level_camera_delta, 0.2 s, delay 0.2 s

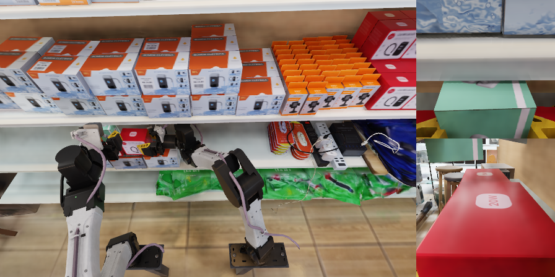R -263 597 465, -100 -1 4, 4 -2 100, 52. L -344 502 420, -3 10 99, 100 1 3, 43. Camera 748, -1 78 62, 100 1 0

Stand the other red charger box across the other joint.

R500505498499500499534 L497511524498501500483
